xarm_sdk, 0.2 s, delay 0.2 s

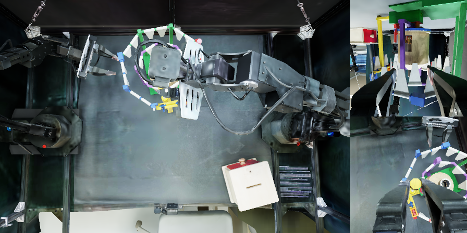R 92 27 396, 8 68 -73, 99 -11 0, 15. L 232 206 141, -21 -91 -35, 98 -21 -4, 46. Camera -20 6 857, 9 -2 -100, -1 -100 2
right.set_servo_cartesian([91.5, 26.9, 395.5, -179.8, -42.9, 83.4])
right.set_gripper_position(208)
left.set_servo_cartesian([231.9, 205.7, 141.2, -173.3, 69.2, 84.0])
left.set_gripper_position(636)

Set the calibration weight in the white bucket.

right.set_servo_cartesian([121.6, 29.0, 404.7, -180.0, -45.0, 79.8])
right.set_gripper_position(0)
left.set_servo_cartesian([232.0, 205.6, 140.9, -173.3, 69.2, 84.0])
left.set_gripper_position(649)
